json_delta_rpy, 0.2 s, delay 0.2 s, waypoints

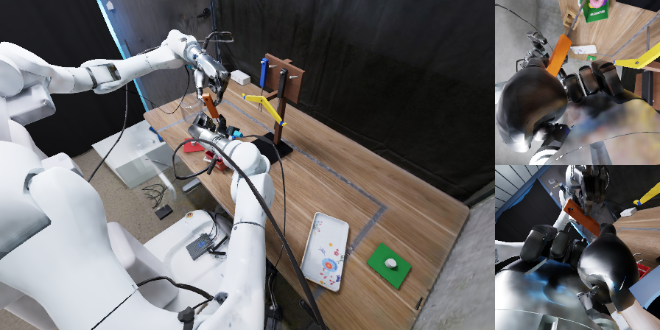R 412 24 322, 66 74 9, 73 -67 16, 45, tips -27 -133 246, -24 -190 246, -5 -142 145, 21 -138 143, 37 -147 131. L 422 43 361, -52 -49 -70, 63 -77 8, 23, tips -41 150 229, -42 185 228, -20 154 132, 0 155 130, 15 166 116. Camera 142 -497 750, 40 50 -76, 77 -64 -1

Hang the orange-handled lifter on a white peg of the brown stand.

{"right": {"position": {"x": 9.0, "y": 10.1, "z": 0.6}, "rotation": {"roll": 0.4, "pitch": -0.1, "yaw": -0.5}, "grip": 0.51, "thumb": {"thumb_x": 0.3, "thumb_y": -0.6, "thumb_z": -0.1}, "index": {"index_x": 0.3, "index_y": 0.9, "index_z": -0.1}}, "left": {"rotation": {"roll": -0.3, "pitch": -0.2, "yaw": -0.1}, "grip": 0.00, "thumb": {"thumb_x": 0.1, "thumb_y": -0.4, "thumb_z": 0.2}, "index": {"index_x": -0.4, "index_y": 1.0, "index_z": 0.3}, "middle": {"middle_x": -0.1, "middle_y": 0.1, "middle_z": -0.1}, "ring": {"ring_x": -0.1, "ring_y": 0.1, "ring_z": -0.1}}}
